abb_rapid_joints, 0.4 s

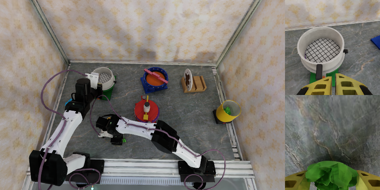R joints 70 137 114 -66 1 -16, 157 131 19, 1 1 -100, 100 -6 1, 46. L joints -5 71 54 -15 0 3, 392 244 226, 83 -13 -54, -15 -99 0, 0. Camera -108 11 995, 50 -1 -87, 1 -100 2
T_ROB_R: MoveAbsJ [70.3,136.7,114.2,-66.4,0.6,-16.3], vmax, fine, tool0;
T_ROB_R: g_MoveTo 46.3;
T_ROB_L: MoveAbsJ [-4.6,70.9,54.3,-15.0,-0.2,2.6], vmax, fine, tool0;
T_ROB_L: g_MoveTo 0.0;

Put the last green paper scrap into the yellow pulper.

T_ROB_R: MoveAbsJ [69.3,131.3,118.3,-75.8,1.7,-12.5], vmax, fine, tool0;
T_ROB_R: g_MoveTo 1.4;
